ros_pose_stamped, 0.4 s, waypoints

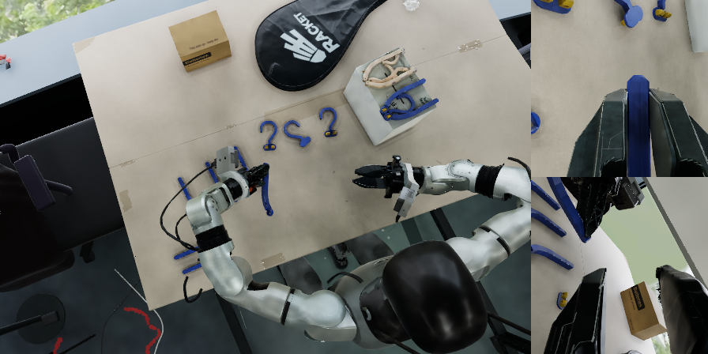R 230 -49 175, 37 93 0, 48 -19 86, 25. L 334 131 104, 28 -78 -57, -19 -62 76, 10. Camera 172 190 942, 17 -7 -98, -36 -93 0
right_pose: {position: {x: 0.2304, y: -0.0492, z: 0.1753}, orientation: {x: -0.314, y: -0.635, z: -0.704, w: 0.054}}
right_gripper: {position: 0.0247}
left_pose: {position: {x: 0.3344, y: 0.1310, z: 0.1039}, orientation: {x: 0.885, y: -0.025, z: 0.168, w: 0.434}}
left_gripper: {position: 0.0096}

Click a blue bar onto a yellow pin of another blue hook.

right_pose: {position: {x: 0.2010, y: -0.0054, z: 0.1498}, orientation: {x: -0.073, y: -0.683, z: -0.725, w: 0.052}}
right_gripper: {position: 0.0248}
left_pose: {position: {x: 0.3047, y: 0.0511, z: 0.1308}, orientation: {x: 0.775, y: -0.067, z: 0.085, w: 0.622}}
left_gripper: {position: 0.0000}
